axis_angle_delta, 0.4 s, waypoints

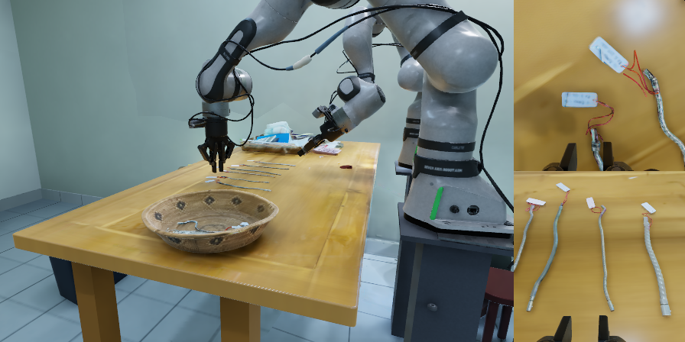R 422 -82 81, 77 -3 -64, -5 -100 0, 25. L 653 177 53, 0 0 -100, -52 -86 1, 25. Camera 126 1136 315, 36 -90 -24, -93 -37 0

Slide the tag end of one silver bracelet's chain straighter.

right position: 0.0 0.0 0.0; rotation: -0.99 0.01 -0.16 0.1; gripper: 2.5
left position: -0.7 0.2 -1.9; rotation: 0.06 0.05 1.00 4.1; gripper: 2.4
